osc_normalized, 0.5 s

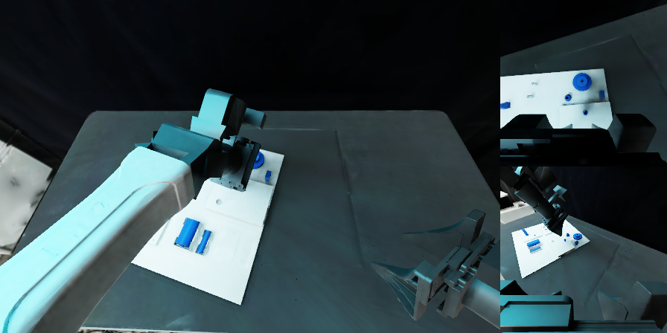R 298 -198 161, 69 49 -53, 58 -81 0, 73. L 462 72 88, 48 -19 -85, -37 -93 0, 38. Camera 238 19 530, 51 4 -86, 3 -100 -3

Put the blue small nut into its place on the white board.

[0.000, 0.000, 0.000, 0.000, 0.000, 0.000, -0.98, -0.002, -0.002, -0.001, 0.002, 0.005, 0.000, -0.05]
